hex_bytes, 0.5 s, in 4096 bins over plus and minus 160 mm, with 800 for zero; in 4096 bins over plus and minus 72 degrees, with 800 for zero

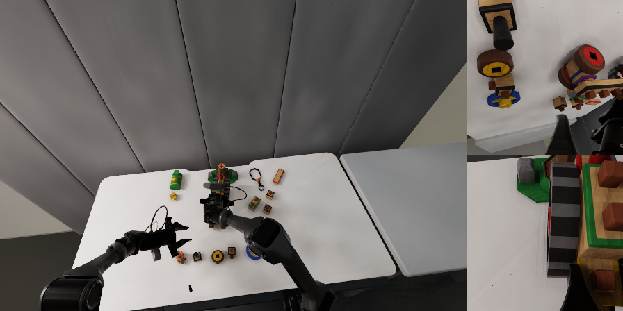R -90 912 528, 5 70 71, 100 1 -8, 31. L -208 865 337, 62 69 37, -32 -20 93, 41. Camera 1007, -2 76 65, 100 3 0

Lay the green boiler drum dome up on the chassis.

80B7E97E88028057F88BC81583480680080C818950
